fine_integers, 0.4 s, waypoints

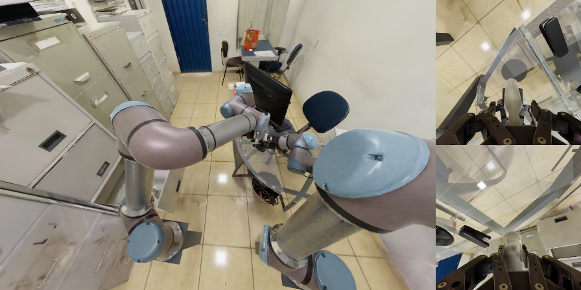R 568 -127 113, 38 67 -64, -87 50 0, 36. L 574 -117 171, -21 -37 -91, 87 -49 0, 70. Camera 57 26 771, 58 12 -80, 13 -99 -5
56842,-12708,11317,-11672,20171,5475,3644,57444,-11700,17075,24804,14500,-5544,6993

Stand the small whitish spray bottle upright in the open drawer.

56820,-12699,11319,-11670,20169,5472,5,57217,-11933,16329,24809,14484,-5547,7021
